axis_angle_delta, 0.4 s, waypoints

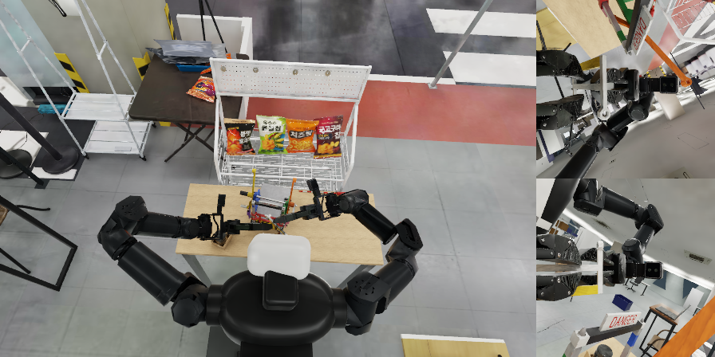R 347 -9 304, -32 95 1, 42 16 -89, 10. L 326 17 300, 8 -99 -12, -42 -14 90, 25. Camera -125 42 1408, 52 -1 -85, 2 -100 3

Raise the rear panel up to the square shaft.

right position: 0.0 0.0 0.0; rotation: 0.86 0.35 -0.37 0.1; gripper: 0.0
left position: 0.3 -2.8 -0.3; rotation: 0.38 0.24 0.89 1.6; gripper: 2.3
